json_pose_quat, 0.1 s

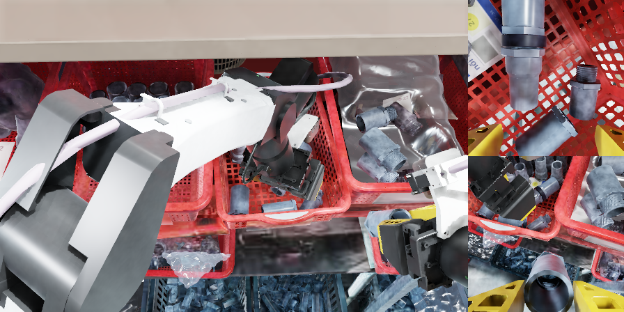R 247 -198 187, 69 24 -68, 32 -95 -1, 33. L 381 -82 69, 11 -30 -95, -51 -84 20, 65. Camera 50 14 616, 58 -2 -82, -3 -100 0
{"right": {"position": [0.247, -0.198, 0.187], "rotation": [0.070, -0.905, -0.148, -0.393], "gripper": 0.033}, "left": {"position": [0.381, -0.082, 0.069], "rotation": [0.130, 0.953, -0.256, 0.092], "gripper": 0.065}}

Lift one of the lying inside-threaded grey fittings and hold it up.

{"right": {"gripper": 0.022}, "left": {"position": [0.386, -0.082, 0.050], "rotation": [0.071, 0.984, -0.153, 0.049], "gripper": 0.066}}
